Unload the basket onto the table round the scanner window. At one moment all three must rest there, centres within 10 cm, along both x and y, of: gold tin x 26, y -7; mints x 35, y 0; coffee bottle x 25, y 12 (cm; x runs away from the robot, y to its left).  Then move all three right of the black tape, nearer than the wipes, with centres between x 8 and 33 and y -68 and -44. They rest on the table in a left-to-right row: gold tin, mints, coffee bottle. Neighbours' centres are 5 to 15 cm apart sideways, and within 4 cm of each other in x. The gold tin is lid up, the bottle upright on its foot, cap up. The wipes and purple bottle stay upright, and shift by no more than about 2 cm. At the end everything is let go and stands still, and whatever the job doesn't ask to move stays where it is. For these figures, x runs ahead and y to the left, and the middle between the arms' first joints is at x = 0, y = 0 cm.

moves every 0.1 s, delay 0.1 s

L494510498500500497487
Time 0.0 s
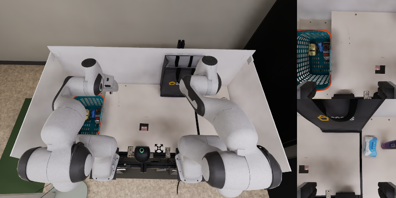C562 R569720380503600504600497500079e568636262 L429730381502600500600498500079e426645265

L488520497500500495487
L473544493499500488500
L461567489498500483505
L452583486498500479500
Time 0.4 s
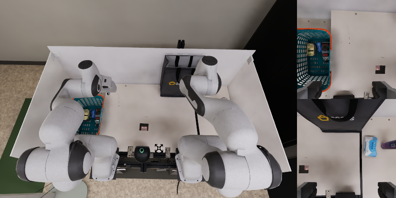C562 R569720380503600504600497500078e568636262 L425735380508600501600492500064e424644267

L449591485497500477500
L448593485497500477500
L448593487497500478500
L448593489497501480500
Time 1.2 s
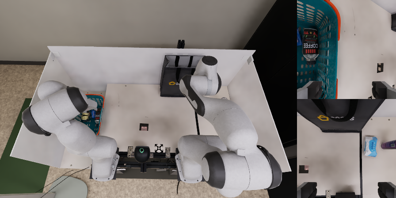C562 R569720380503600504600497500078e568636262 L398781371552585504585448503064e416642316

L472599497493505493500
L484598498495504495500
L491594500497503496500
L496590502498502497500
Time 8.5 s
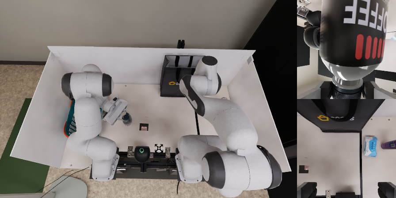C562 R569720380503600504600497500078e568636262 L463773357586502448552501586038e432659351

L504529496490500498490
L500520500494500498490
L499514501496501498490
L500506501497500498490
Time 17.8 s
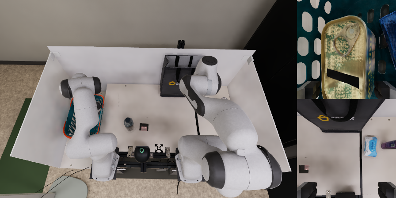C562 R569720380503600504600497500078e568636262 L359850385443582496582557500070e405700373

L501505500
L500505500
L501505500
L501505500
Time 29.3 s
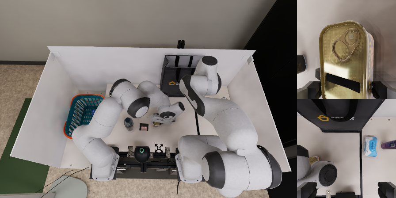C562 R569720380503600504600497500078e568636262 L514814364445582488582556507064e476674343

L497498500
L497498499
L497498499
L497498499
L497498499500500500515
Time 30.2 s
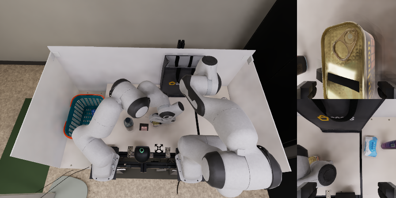C562 R569720380503600504600497500078e568636262 L513814364444582489582557507079e476674343

L502497499
L502498499
L501487499
L501477499
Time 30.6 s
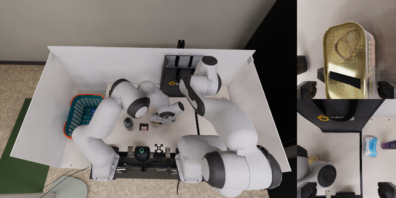C562 R569720380503600504600497500078e568636262 L513813364444582489582557507079e476673343

L498451500
L496429500
L480425505498499499481
L464430511498498497481
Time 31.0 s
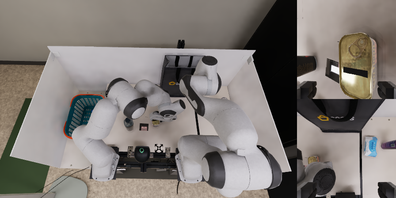C562 R569720380503600504600497500078e568636262 L514802365444583492582556509072e472666339

L438454520498497496495
L418475526497496495509
L407492530497496493500
L404500533498496492500
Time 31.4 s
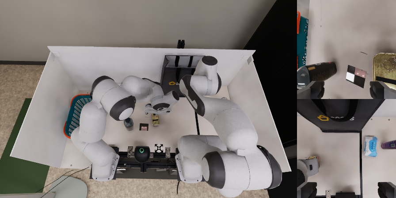C562 R569720380503600504600497500078e568636262 L499787372447585491584553512058e459654333

L405502534500497492500
L408501534501498492500
L410500532501498491500
L411500530501498491500
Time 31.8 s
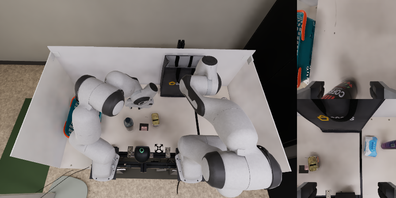C562 R569720380503600504600497500078e568636262 L470789384454588489587547517058e447649332

L410501527502498490500
L409502525502497489500
L408503520503496488500
L407505517503496487500
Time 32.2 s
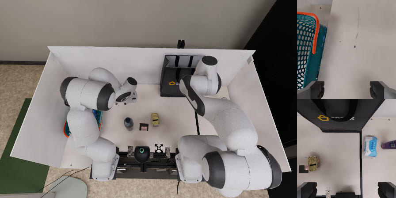C562 R569720380503600504600497500078e568636262 L442789392464593490590537523058e437647332

L406506513504495487500
L405507510504495486500
L405509507504494485500
L405512505504493484500
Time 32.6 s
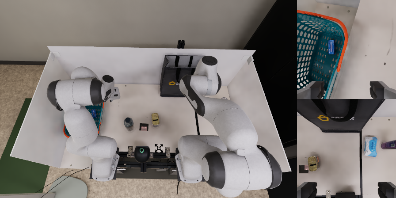C562 R569720380503600504600497500078e568636262 L414790396478597493592523530058e426647333

L408520504504494484500
L414527505504494485500
L432540508503496488500
L449551512502498490500
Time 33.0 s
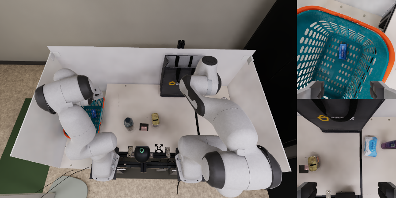C562 R569720380503600504600497500078e568636262 L386792394493600497592508539058e413649335

L470566514501499493500
L484577515500500494500
L493587514500500495500
L497592513499501496500
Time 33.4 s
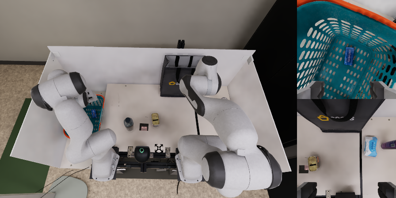C562 R569720380503600504600497500078e568636262 L376805394498600499591502541058e402658344

L497593512
L495593512
L495578512
L494564511
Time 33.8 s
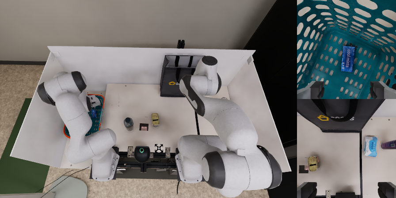C562 R569720380503600504600497500078e568636262 L377827395500600498591501541058e395674357

L494544510
L494528509
L495517508
L495512507
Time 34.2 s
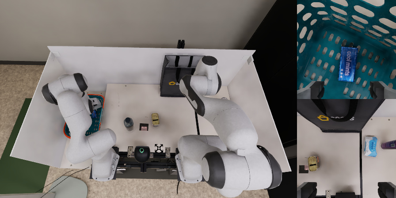C562 R569720380503600504600497500078e568636262 L376837396501600498591500541058e392685362

L496511506
L497511504
L500510502
L501507501
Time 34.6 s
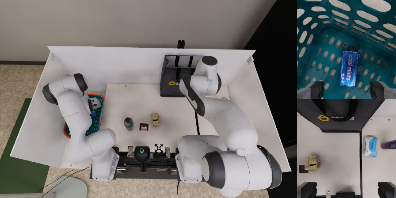C562 R569720380503600504600497500078e568636262 L375839397500600498592500540058e392687363

L501503501
hold
L500497500
L500496499
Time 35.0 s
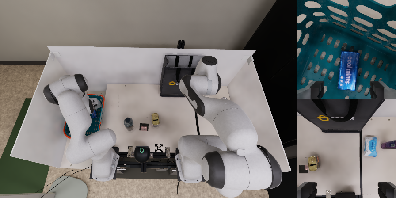C562 R569720380503600504600497500078e568636262 L375841398501600498592500540058e391689363

L500497498
L500497498
L500496499
L500496499
L500496499
L500497499
L501497499
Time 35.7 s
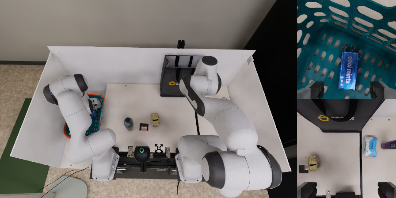C562 R569720380503600504600497500078e568636262 L375841398501600498592500540058e391689363

L501498499
L502499498
L501499498
L501499498
hold
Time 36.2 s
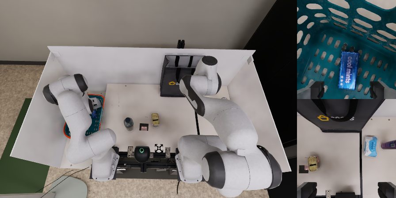C562 R569720380503600504600497500078e568636262 L375840398501600498592500540058e391688363

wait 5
L500508502
L500515504
L499525506
L499535508500501499500
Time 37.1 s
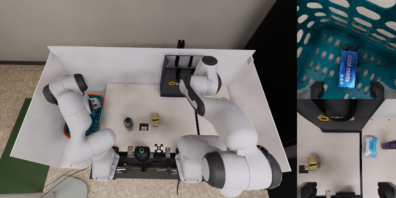C562 R569720380503600504600497500078e568636262 L375840397501600498592500540058e391688363

L499540509
L498543509
L498540508
L497536507
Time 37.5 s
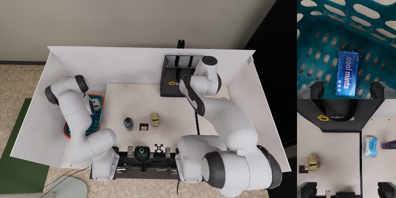C562 R569720380503600504600497500078e568636262 L376847397502600496592499540058e390694365

L497528507
L497521507
L496515508
L497512507
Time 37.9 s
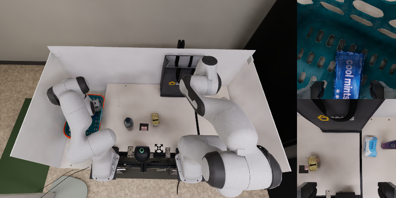C562 R569720380503600504600497500078e568636262 L376852398503600496592499540058e389699366

L497511507
L498510505
L499509503
L499506501
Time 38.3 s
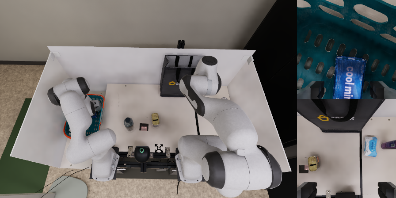C562 R569720380503600504600497500078e568636262 L375854399502600497592499540058e389701367

L500502500
hold
L500497500
L500497500
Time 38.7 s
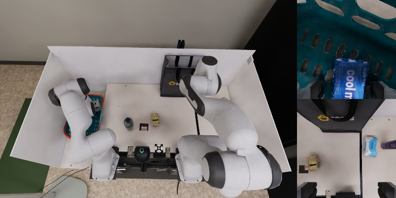C562 R569720380503600504600497500078e568636262 L375856399502600498592499540058e389703367

L500497500
L500497499
L500497499
L500497499
L500497499
L500497499
L501497499
L501497499
L501498498
L501498498
L502499498
L501499498
hold
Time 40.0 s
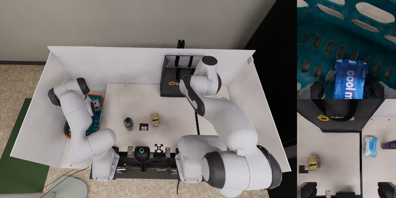C562 R569720380503600504600497500078e568636262 L375855400502600498592499540058e389703367

hold
hold
hold
L500500500500500500495
L500500500500500500495
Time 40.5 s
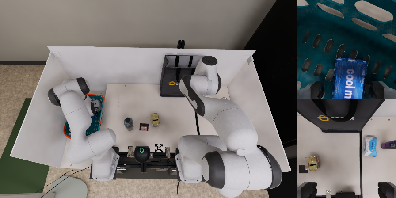C562 R569720380503600504600497500078e568636262 L375855399502600498592499539057e389702367

L500500500500500500491
L500500500500500500491
L500500500500500500491
L500500500500500500491
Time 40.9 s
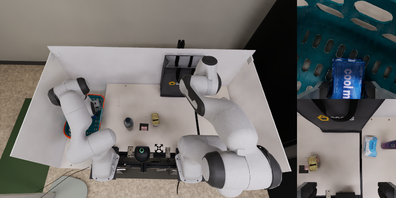C562 R569720380503600504600497500078e568636262 L375855399502600498592499539041e389702367

L500500500500500500495
L500500500500500500495
L500489500500500500495
L500478500500500500506
L500462500
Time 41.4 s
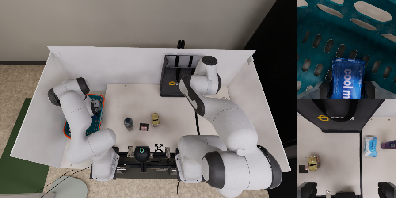C562 R569720380503600504600497500078e568636262 L375854399502600498592499539040e389701367

L500449500
L501431499
L501418498
L502405496
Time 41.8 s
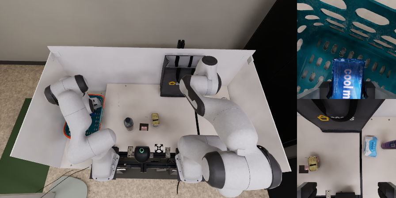C562 R569720380503600504600497500078e568636262 L375842400502600498592499539040e391690363

L503396495
L506393493
L508393493
L521405493
